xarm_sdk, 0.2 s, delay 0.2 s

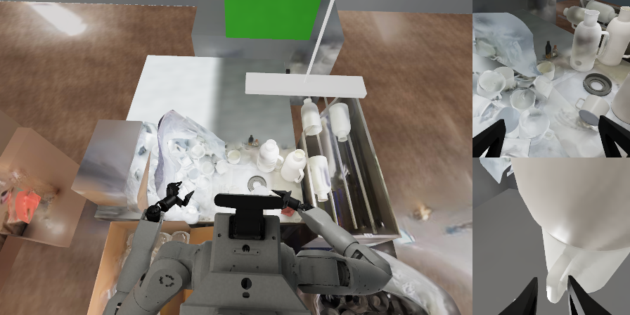R 409 -160 270, 33 91 27, -94 35 -2, 26. L 392 295 359, 76 -55 -34, -59 -81 0, 83. Camera -47 21 1521, 47 2 -88, 3 -100 0
right.set_servo_cartesian([409.3, -160.1, 269.9, -4.8, 74.6, 65.0])
right.set_gripper_position(248)
left.set_servo_cartesian([392.3, 295.5, 359.2, 179.9, -70.1, -36.0])
left.set_gripper_position(786)

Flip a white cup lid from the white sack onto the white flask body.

right.set_servo_cartesian([397.8, -197.1, 277.6, -4.8, 74.6, 65.0])
right.set_gripper_position(263)
left.set_servo_cartesian([393.0, 297.6, 360.9, 180.6, -70.1, -37.0])
left.set_gripper_position(789)
